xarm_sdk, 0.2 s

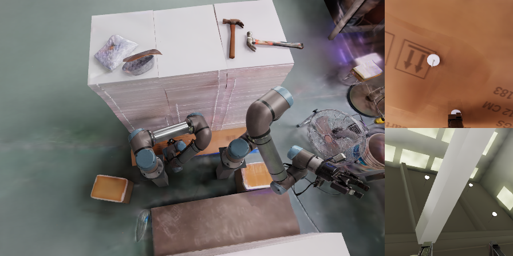R -333 -644 1205, -72 -50 47, 35 -86 -38, 62. L 320 124 160, 42 20 -88, -42 91 0, 1. Camera -340 44 2097, 38 -5 -92, -12 -99 0
right.set_servo_cartesian([-332.5, -644.1, 1205.3, -39.1, 52.7, 169.2])
right.set_gripper_position(606)
left.set_servo_cartesian([319.6, 124.1, 160.0, 179.9, 27.9, -155.2])
left.set_gripper_position(6)

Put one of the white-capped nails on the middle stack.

right.set_servo_cartesian([-332.5, -644.1, 1205.3, -39.3, 52.7, 169.0])
right.set_gripper_position(603)
left.set_servo_cartesian([318.5, 123.9, 166.7, 179.8, 28.0, -155.3])
left.set_gripper_position(0)
